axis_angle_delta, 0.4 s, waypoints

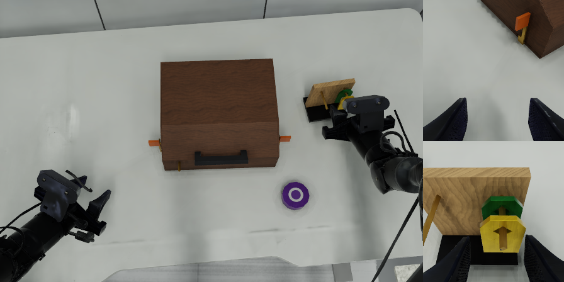R 428 -329 57, 83 10 -56, 11 -99 -1, 43. L 274 192 95, 66 -44 -62, -56 -83 -1, 49. Camera 23 -17 946, 37 -2 -93, -7 -100 0

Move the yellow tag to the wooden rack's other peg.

right position: 0.3 -0.1 0.3; rotation: -0.45 -0.60 -0.66 1.2; gripper: 2.7
left position: 0.1 0.0 0.0; rotation: 0.12 -0.89 -0.43 0.2; gripper: 5.0
